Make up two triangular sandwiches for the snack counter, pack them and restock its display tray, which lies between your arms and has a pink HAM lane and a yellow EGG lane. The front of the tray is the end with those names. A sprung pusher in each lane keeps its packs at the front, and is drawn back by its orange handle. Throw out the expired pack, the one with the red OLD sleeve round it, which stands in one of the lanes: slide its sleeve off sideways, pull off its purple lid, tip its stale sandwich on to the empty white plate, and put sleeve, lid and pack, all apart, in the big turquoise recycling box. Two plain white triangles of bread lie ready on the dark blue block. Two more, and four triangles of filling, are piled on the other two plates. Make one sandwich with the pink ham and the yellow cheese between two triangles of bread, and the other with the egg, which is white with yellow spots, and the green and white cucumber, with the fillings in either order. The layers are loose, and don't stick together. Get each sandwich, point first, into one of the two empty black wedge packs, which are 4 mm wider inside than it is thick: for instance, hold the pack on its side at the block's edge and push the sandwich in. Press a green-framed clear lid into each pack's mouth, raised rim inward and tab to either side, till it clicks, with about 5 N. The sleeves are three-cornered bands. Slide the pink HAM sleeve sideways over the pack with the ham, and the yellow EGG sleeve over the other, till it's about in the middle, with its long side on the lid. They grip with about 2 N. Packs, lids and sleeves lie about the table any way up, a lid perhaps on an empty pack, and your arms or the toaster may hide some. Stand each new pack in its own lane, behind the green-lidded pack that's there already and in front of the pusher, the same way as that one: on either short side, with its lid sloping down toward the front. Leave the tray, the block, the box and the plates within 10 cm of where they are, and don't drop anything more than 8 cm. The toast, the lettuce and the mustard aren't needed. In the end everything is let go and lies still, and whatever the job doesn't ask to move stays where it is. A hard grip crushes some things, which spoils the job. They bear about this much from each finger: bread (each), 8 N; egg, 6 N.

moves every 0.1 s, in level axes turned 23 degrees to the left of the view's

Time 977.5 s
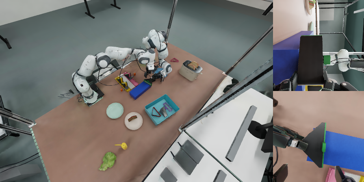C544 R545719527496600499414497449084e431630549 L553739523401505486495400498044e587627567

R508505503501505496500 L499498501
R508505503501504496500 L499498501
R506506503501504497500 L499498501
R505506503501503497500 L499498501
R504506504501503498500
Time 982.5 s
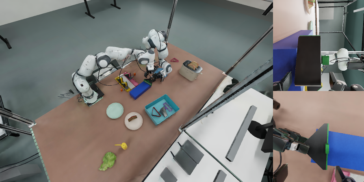C544 R547720528500600500412500453083e431631549 L553738523401505486495400499068e587627567

L521500503
L527498505
L534494507
L539489509
L537488509
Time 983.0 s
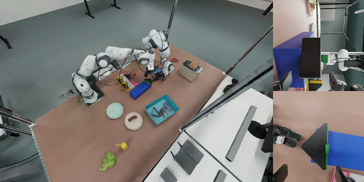C544 R547720528499600500412500453083e431631549 L562738524401507485494400498068e590627566

L533489508
L522491507
L513494506
L506495506
L503496506
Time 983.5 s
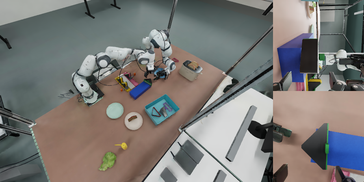C544 R547720528499600500412500453083e431631549 L568736524401506485494400498068e593626565

L503496506
L503497506
L503497506
L503498505
L503499503
L502500501
